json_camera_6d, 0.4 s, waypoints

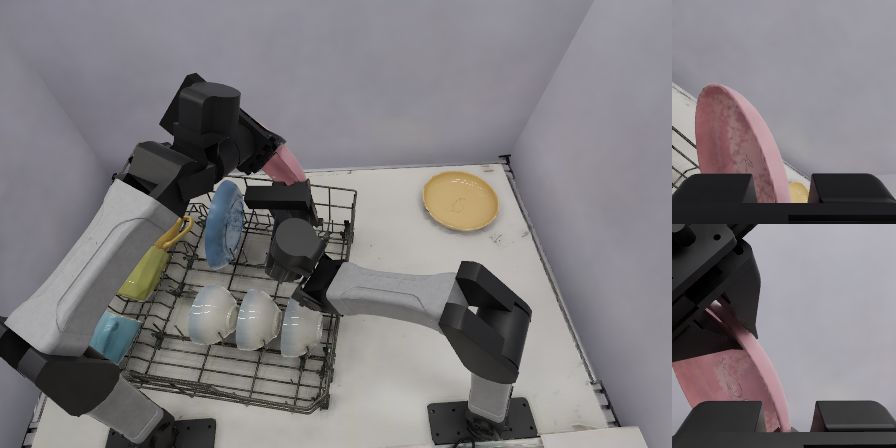R -57 -72 727, 9 -88 47, 99 2 -16, 6. L -98 -137 674, 20 -47 86, 63 -61 -48, 8. Camera 844, 0 -57 -82
{"right": {"position": [-0.057, -0.072, 0.727], "rotation": [-0.130, -0.474, -0.871, 0.987, 0.020, -0.158], "gripper": 0.006}, "left": {"position": [-0.098, -0.137, 0.674], "rotation": [-0.746, -0.642, -0.175, 0.634, -0.606, -0.480], "gripper": 0.008}}

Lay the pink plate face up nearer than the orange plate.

{"right": {"position": [-0.058, -0.071, 0.728], "rotation": [-0.129, -0.473, -0.871, 0.988, 0.013, -0.153], "gripper": 0.000}, "left": {"position": [-0.098, -0.138, 0.674], "rotation": [-0.749, -0.640, -0.172, 0.630, -0.608, -0.483], "gripper": 0.074}}
